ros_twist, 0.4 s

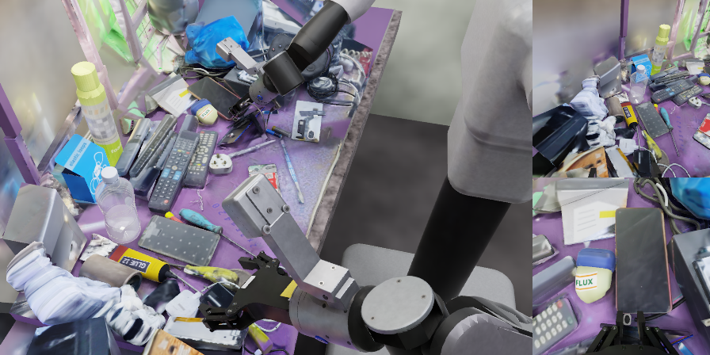R 550 -189 32, 53 -32 -78, -52 -86 0, 16. L 357 428 289, 74 -31 -59, -38 -92 1, 70. Camera 233 707 818, 17 -65 -74, -97 -25 -1

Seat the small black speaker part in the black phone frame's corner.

right_twist: {linear: {x: 0.000, y: 0.000, z: -0.024}, angular: {x: 0.01, y: 0.00, z: -0.02}}
right_gripper: {position: 0.017}
left_twist: {linear: {x: 0.000, y: 0.000, z: 0.000}, angular: {x: 0.00, y: 0.00, z: 0.00}}
left_gripper: {position: 0.070}
